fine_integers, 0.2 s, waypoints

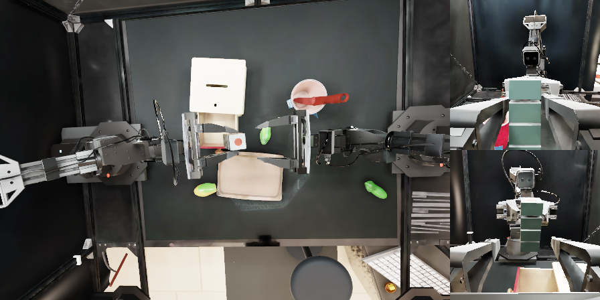R 32 7 231, 0 98 18, 100 0 0, 66. L 41 67 263, 5 -100 8, -100 -5 2, 36. Camera 97 20 901, -11 10 -99, -5 -99 -10
3208,706,23134,-10725,-10770,-12925,6646,4120,6728,26278,11987,-11155,12727,3579

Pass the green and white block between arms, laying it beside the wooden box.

3249,-958,22601,-10786,-10807,-12904,6720,6646,9924,24751,14057,-11441,12455,0
